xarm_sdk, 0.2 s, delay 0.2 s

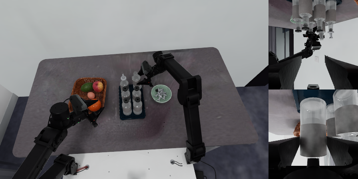R 450 -73 121, -9 83 -56, -100 -9 2, 53. L 238 131 250, 57 -74 -34, 79 61 0, 50. Camera -93 -15 920, 51 -3 -86, -9 -100 -1
right.set_servo_cartesian([450.4, -72.8, 121.1, 177.6, 56.2, -86.8])
right.set_gripper_position(512)
left.set_servo_cartesian([238.4, 131.4, 250.1, 179.5, 70.0, 127.2])
left.set_gripper_position(483)

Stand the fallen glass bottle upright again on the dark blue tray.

right.set_servo_cartesian([446.3, -65.9, 108.0, 179.5, 58.3, -83.3])
right.set_gripper_position(121)
left.set_servo_cartesian([238.2, 131.2, 249.9, 179.8, 70.0, 127.4])
left.set_gripper_position(484)
